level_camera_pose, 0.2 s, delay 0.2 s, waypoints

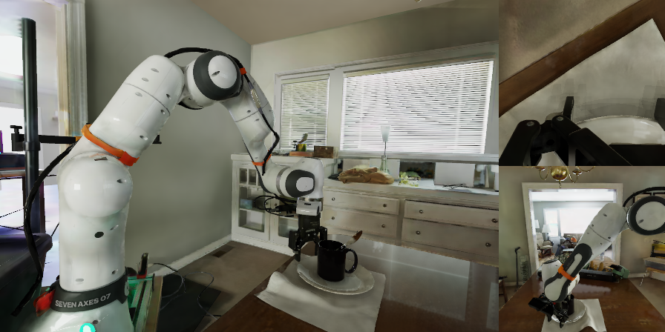R 207 384 811, -1 100 -1, 91 1 40, 81. Camera 410, 0 8 100, 100 -2 0
R552596453499600499591501540081

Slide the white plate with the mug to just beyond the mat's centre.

R558598444500600499590501543080
